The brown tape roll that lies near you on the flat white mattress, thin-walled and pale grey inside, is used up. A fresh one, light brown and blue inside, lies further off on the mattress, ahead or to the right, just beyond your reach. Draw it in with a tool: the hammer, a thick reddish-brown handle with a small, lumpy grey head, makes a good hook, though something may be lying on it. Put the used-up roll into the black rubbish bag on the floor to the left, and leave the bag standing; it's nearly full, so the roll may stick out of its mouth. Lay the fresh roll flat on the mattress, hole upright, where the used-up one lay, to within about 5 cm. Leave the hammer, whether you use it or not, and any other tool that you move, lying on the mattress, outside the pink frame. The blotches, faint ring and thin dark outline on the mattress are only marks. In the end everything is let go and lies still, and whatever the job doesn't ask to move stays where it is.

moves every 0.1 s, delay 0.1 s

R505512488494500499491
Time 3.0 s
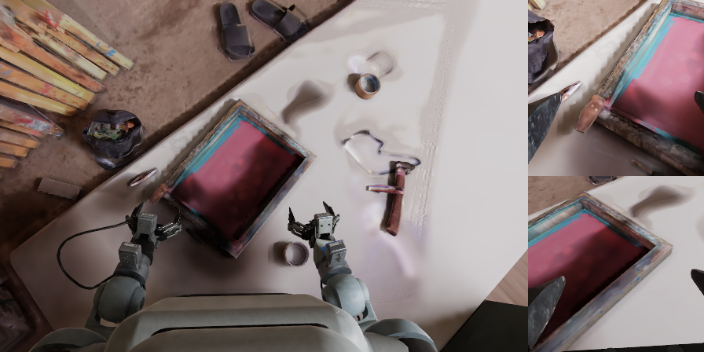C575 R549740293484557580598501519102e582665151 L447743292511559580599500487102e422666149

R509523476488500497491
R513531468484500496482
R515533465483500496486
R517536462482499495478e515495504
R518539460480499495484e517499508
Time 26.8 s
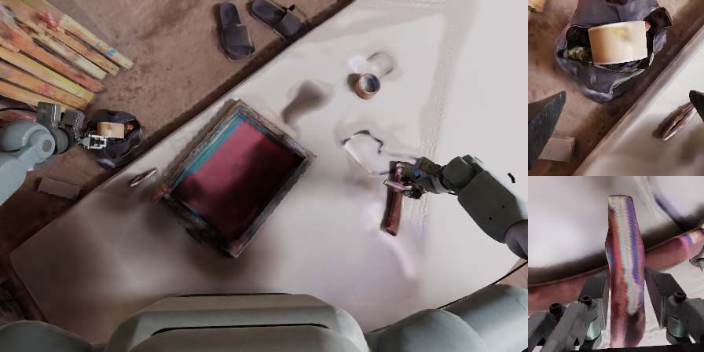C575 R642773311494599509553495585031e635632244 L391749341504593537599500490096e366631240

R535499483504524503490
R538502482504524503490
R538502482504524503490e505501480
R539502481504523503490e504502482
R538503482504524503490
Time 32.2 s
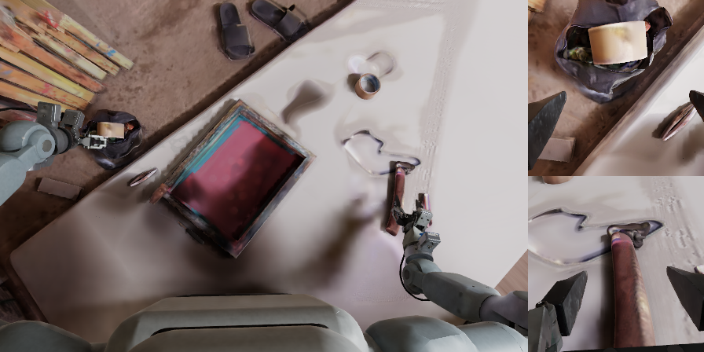C575 R643774305520550584597499477069e635647219 L391749341504593537599500490096e366631240

R507498499
R504498500
R503499500
R503499500
R502500499
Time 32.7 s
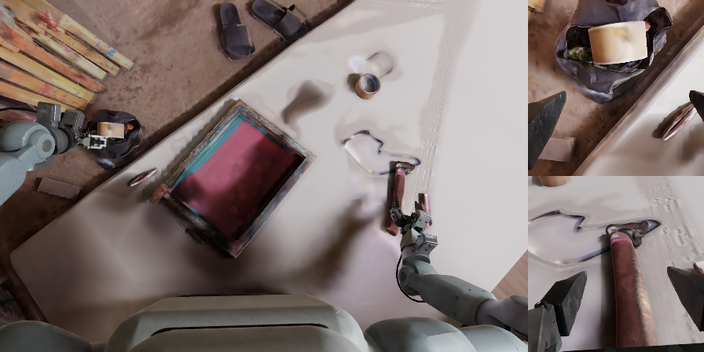C575 R644774304521549584597499476070e634649217 L391749341504593537599500490096e366631240

hold
hold
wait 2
R501511503
R502523505
R501531506500499500500
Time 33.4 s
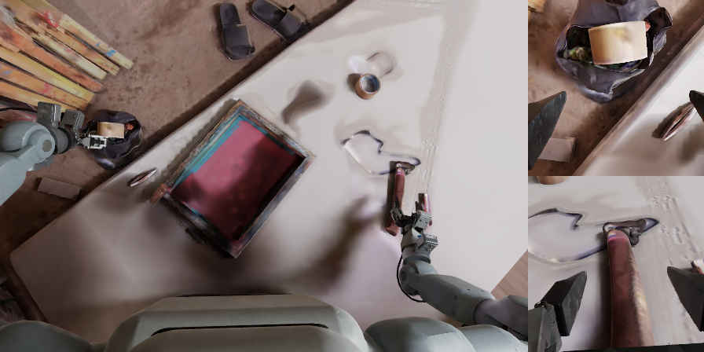C575 R644777304521550584597499476070e633652216 L391749341504593537599500490096e366631240

R502532505e478538490
R504529503e477536488
R506526499
R505520499
R503515501
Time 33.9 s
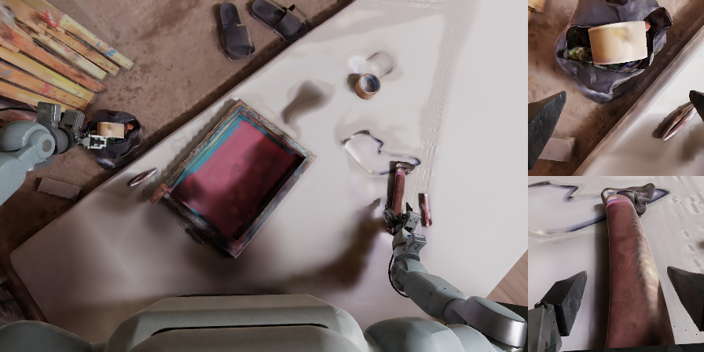C575 R644791306520550584597499477070e623667214 L391749341504593537599500490096e366631240

R501508502e490512495
R500503502e494507494
hold
hold
R497501499
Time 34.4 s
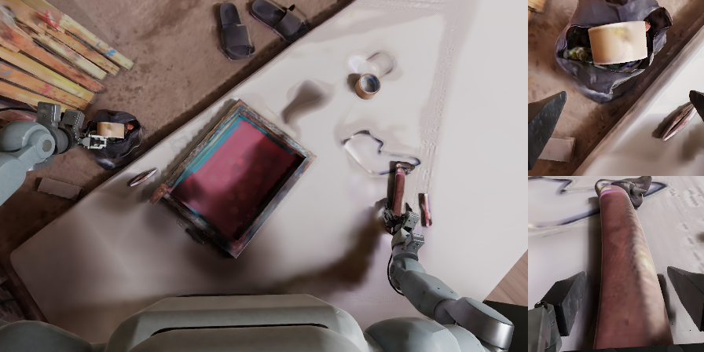C575 R646794306521549584597498477070e620671213 L391749341504593537599500490096e366631240

R497501499
R497501500
hold
hold
hold
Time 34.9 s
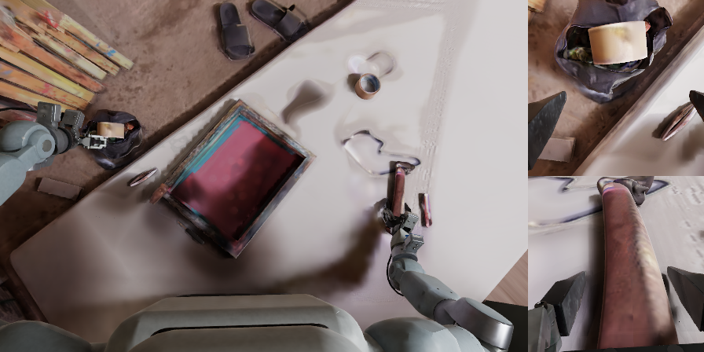C575 R645794306521549584597499477070e620672213 L391749341504593537599500490096e366631240

hold
R500500500501500500460
R500500500501500500460
R501500500500500500460
R501500500500500500460
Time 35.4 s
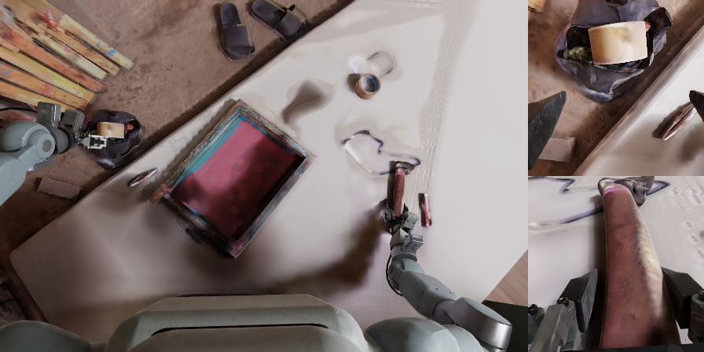C575 R645794306521549585597499477052e620672213 L391749341504593537599500490096e366631240

R501500500500500500460
R501500500500500500460
R501490501
R500481501
R498470504500500501490
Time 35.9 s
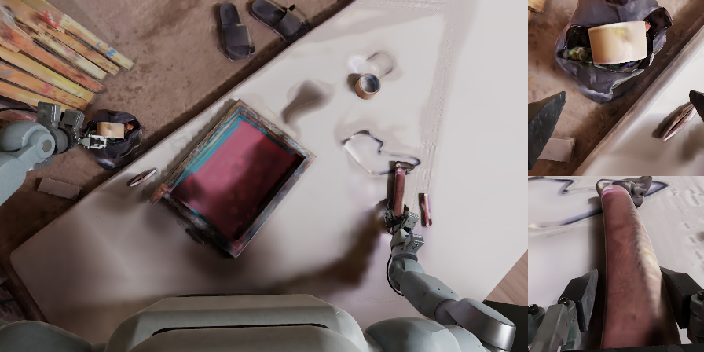C575 R645792306521549584597499476051e622669212 L391749341504593537599500490096e366631240

R495465507e520471486
R493458512501500503490e519469485
R493454514502501504490
R492455522502502505490
R487459527501503508490
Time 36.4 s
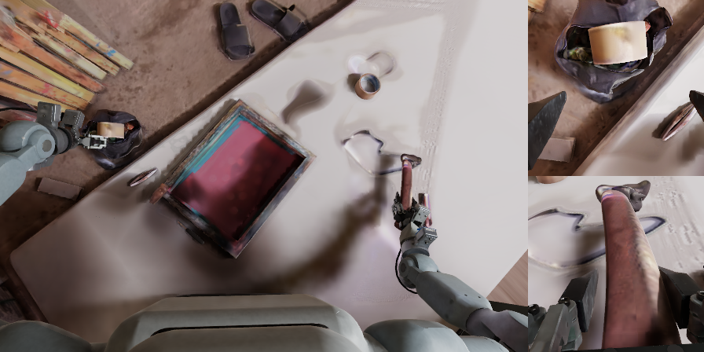C575 R644775309521551583597502475050e631655208 L391749341504593537599500490096e366631240

R481464536501503511490
R481467543501504513490e504491501
R478471552501506516490e499504502
R477473558502508518490
R475476561502507519490
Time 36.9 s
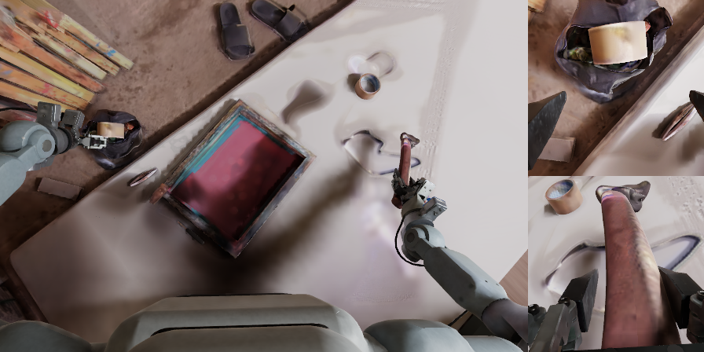C575 R636762327515558580590524465050e634649211 L391749341504593537599500490096e366631240

R476475562502507519490
R480475562502508519490
R481475562502509519490
R481475561501509519490
R480475561501508519490
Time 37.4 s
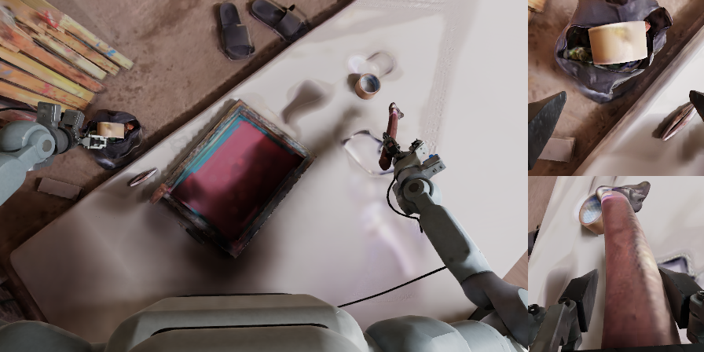C575 R623755355504563578570553453050e628660220 L391749341504593537599500490096e366631240

R481476562501508518490e472531534
R482479561501509518490e468530538
R483484558501509519490
R485489555501509517490
R489495548501508515490
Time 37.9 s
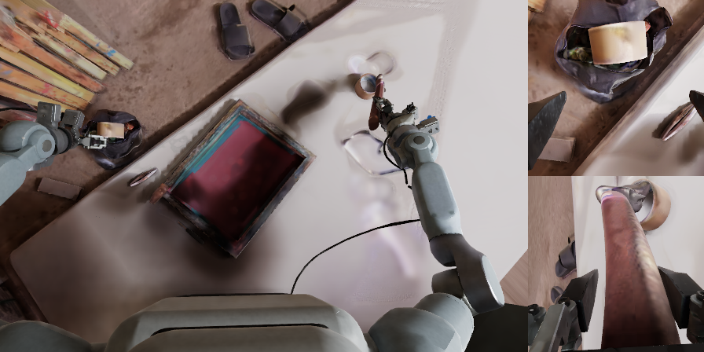C575 R612749383493564577541572444050e615673238 L391749341504593537599500490096e366631240

R488499541500506513490
R497498524501504507490
R502495511501502502490
R504496503
R501494504
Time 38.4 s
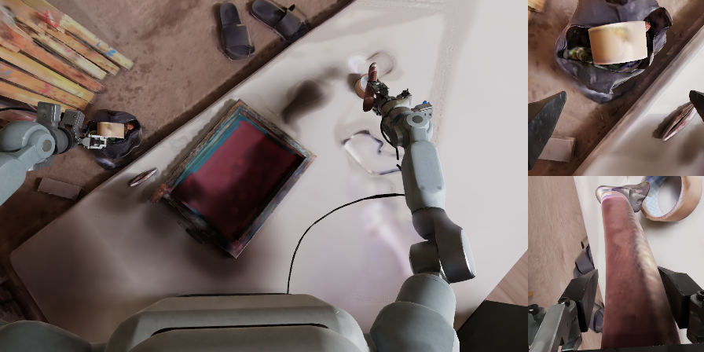C575 R608750395489563577527576441050e606675251 L391749341504593537599500490096e366631240

R500493504
R500494504
R500495503
R501496502
R500497502
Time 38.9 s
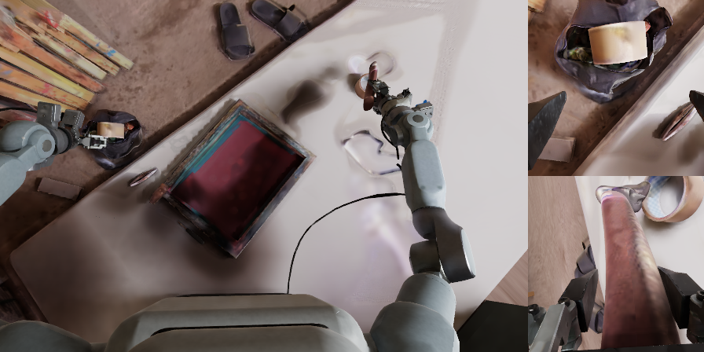C575 R608749396490563577526577442050e606675252 L391749341504593537599500490096e366631240

R501499501
hold
hold
hold
R502508500500502498490
R503516500499503495490
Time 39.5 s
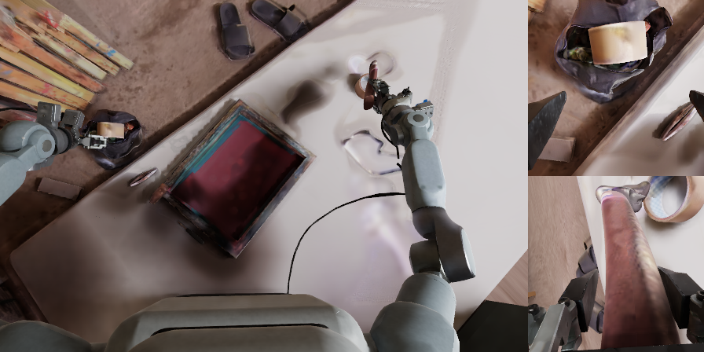C575 R609748396491562578526577442050e606675252 L391749341504593537599500490096e366631240

R498523498498502496490
R495524499499502498490
R499522500
R498522499
R498519499
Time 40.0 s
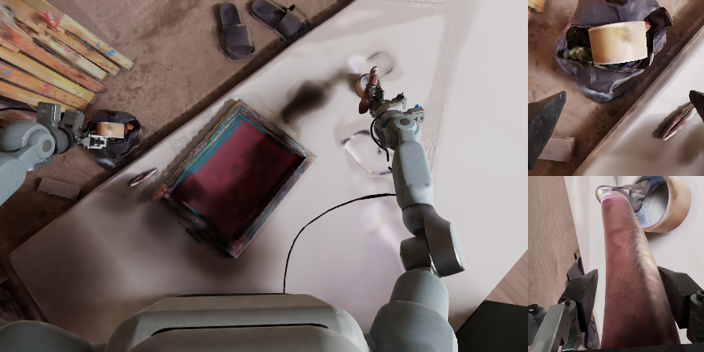C575 R610758396497563578528575440050e602677254 L391749341504593537599500490096e366631240

R498517499
R498510499
R498505499
R497502500
R496502500
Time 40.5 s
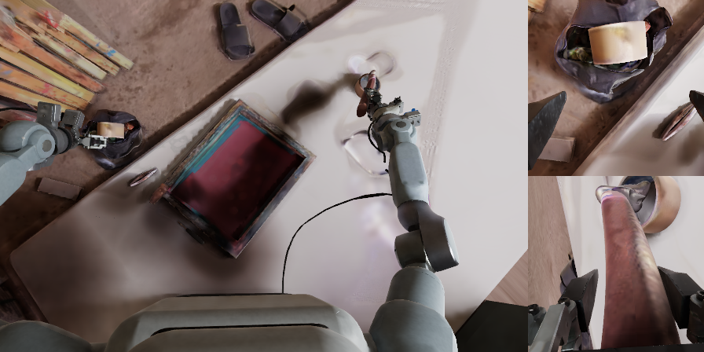C575 R611763396497563577527575440050e599677257 L391749341504593537599500490096e366631240

R496501500
R496501500
R497501500
R497501500
hold
